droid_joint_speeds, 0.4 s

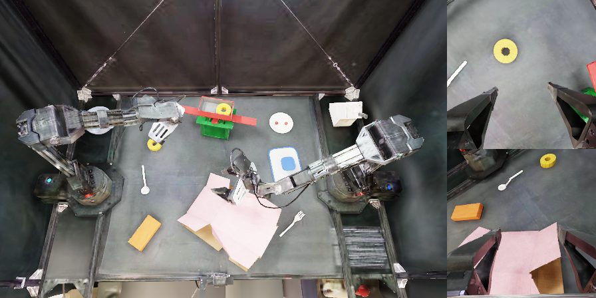R joints 15 1 36 -95 31 131, -17 3 147, 28 82 -49, 86 -45 -25, 73. L joints 22 3 18 19 81 -131, 179 197 134, 22 28 -94, 83 -56 3, 69. Camera -308 4 1033, 42 -2 -91, -2 -100 1

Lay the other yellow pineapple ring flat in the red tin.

[0.00, 0.00, 0.00, 0.00, 0.00, 0.00, 0.00, 0.09, 0.29, 0.13, 0.04, -0.06, -0.55, 0.04]
